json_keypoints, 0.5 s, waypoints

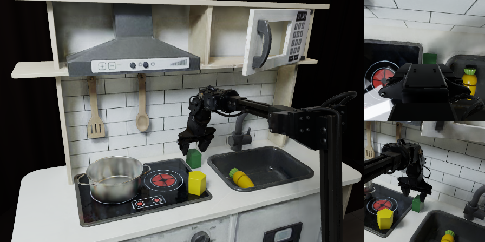R 419 5 60, 35 0 -94, 1 -100 0, 46. Camera -183 337 398, 84 -41 -36, -43 -90 3
{"arm": {"points": [377.4, 5.0, 172.2, 418.5, 38.3, 59.6, 419.3, -27.5, 59.6]}}

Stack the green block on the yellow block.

{"arm": {"points": [388.7, -1.5, 148.5, 431.4, 32.4, 36.5, 431.3, -34.3, 36.1]}}
